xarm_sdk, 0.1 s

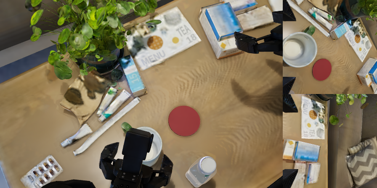R 430 -384 221, 76 2 -65, 2 -100 0, 108. L 310 -15 119, 47 -44 -76, -69 -72 0, 108. Camera 161 68 882, 33 -18 -92, -48 -88 0
right.set_servo_cartesian([429.7, -384.0, 221.1, -179.6, -49.5, 1.1])
right.set_gripper_position(849)
left.set_servo_cartesian([310.4, -15.4, 118.7, -179.7, -40.1, -44.0])
left.set_gripper_position(849)

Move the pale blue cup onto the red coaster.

right.set_servo_cartesian([429.8, -383.9, 221.3, -179.6, -49.5, 1.1])
right.set_gripper_position(850)
left.set_servo_cartesian([310.0, -15.6, 118.8, -179.6, -40.1, -42.2])
left.set_gripper_position(850)
